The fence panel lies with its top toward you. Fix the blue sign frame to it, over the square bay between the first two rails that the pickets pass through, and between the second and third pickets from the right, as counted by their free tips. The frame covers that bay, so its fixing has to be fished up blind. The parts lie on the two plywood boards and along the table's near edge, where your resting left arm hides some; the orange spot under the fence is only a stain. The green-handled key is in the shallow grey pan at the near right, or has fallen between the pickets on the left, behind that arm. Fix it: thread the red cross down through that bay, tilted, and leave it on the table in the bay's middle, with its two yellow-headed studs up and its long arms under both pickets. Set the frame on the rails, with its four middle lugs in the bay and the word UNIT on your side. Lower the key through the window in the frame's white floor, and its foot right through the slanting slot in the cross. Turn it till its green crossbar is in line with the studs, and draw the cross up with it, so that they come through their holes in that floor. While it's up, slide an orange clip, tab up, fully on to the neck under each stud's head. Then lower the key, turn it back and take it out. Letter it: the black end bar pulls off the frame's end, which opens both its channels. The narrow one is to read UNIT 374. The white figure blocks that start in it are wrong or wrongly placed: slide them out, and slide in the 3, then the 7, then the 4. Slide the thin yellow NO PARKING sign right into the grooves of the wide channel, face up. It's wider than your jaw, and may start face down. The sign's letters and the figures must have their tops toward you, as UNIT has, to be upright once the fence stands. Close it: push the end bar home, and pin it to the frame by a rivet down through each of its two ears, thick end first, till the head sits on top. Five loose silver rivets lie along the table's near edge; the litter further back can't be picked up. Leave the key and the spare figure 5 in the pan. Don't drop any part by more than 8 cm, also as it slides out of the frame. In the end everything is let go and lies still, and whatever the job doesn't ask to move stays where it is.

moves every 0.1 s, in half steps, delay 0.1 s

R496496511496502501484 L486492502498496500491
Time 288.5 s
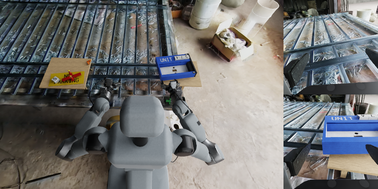C559 R561748441489529595599498512101e618757298 L454746444514527595599501485101e393758302

R491492522490504500484 L474482504496492499491
R482482539484508501488e490506601 L459462509496488499494e474476529
R478476550482510501500e523460638 L447452511494486499500e466466538
R484474537491504497500 L461460508498492502500
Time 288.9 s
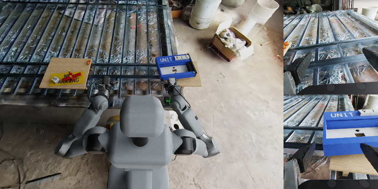C559 R557747447494540591600501506085e617756313 L446742445507532594600499493092e391756306

R488482536489502496485 L457468509498490500493
R483498541480504499485e519434604 L441478510492484499493e479474530
R486482553481504497490e517420615 L429470514492480499495e470462537
R495486533489502496500 L455478511496488503500
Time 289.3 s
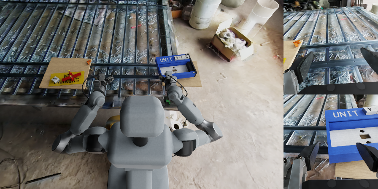C559 R554745455495552586600501505071e621746332 L435737446498537593600498503086e387752311

R496496527489500496491 L455488511496488501495
R488514526481496497491e511440553 L437500510490484500495e473464519
R490508536481494497493e514422559 L425496514490480500500e465452522
R503502528489498496500 L445494511494486501500
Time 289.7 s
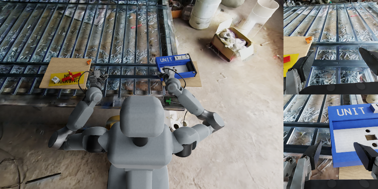C559 R551746459494560580600501507063e622736343 L426737448490542590599498512082e383747314

R500506526489498496490 L451498512494488499495
R490518526482494499491e508424539 L435502513492484499495e474454512
R493514532481494497494e509406543 L423498515492482499500e465440512
R509506527489498496500 L445500509492488501500
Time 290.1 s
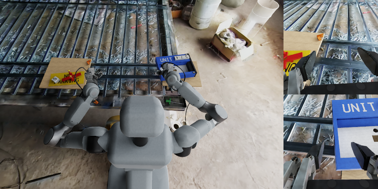C559 R549749465491570571599500512054e624722352 L412737450480548585597499524077e379739318

R504506522491498497490 L449504510492490499495
R493512519488496498491e498434527 L437508510489490498495e474448502
R491510522486494498494e495416531 L421504513489486498500e467434499
R503502520491498497500 L441500510494490501500
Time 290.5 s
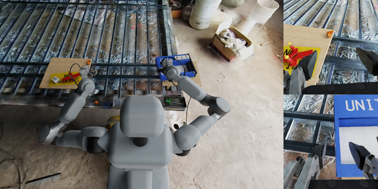C559 R547751468490575565599501515046e624711357 L403738452476553581595498530073e375732319

R507502515495500497500 L449506508494492499495
R497508509494498499500e494466511 L439512510489492496495e482454499
R495506509494496499500e494456513 L423510513489490496500e480442499
R504500510 L439504508494492499500
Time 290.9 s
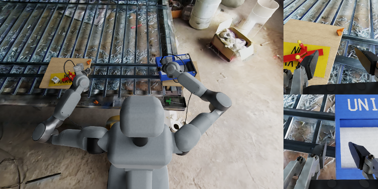C559 R547752470489578561599501516045e623703360 L391740454472559576594499535068e372724319

R503500504 L447512509491494497495
Re498468502 L439518510489494496495
Re500460502 L427518512489492496500e491464506
R505498503 L455512507493494497500e488456500
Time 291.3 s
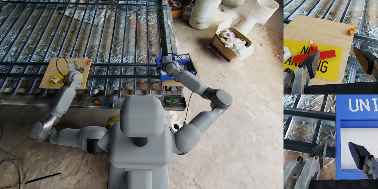C559 R547753470489579561599501517045e623697360 L380743456471564571592499539064e370720320

R504500501 L450518506494494499493
Re498470500 L449532508491496497493
Re498460500 L440536508491494497495
R504498501 L464522506495496497500e497478505
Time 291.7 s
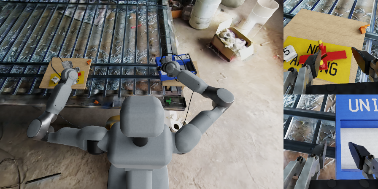C559 R547753471489579561599501517045e623693360 L369748458470569566591499542057e369715320

L472520505496496499493e494472503
L470520501496496501493
Re494468501 L474522502496496499495
Re494460501 L476516502
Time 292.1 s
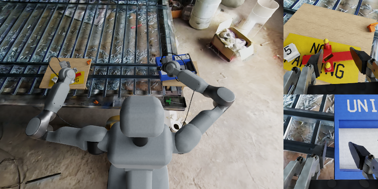C559 R547753471489579561599501517045e623690360 L364752458469571563590499544051e369712321

R504498501 L482512503498498498500e499484504
L486512502e497480505
L484508501
Re494472501 L486510500498498500500
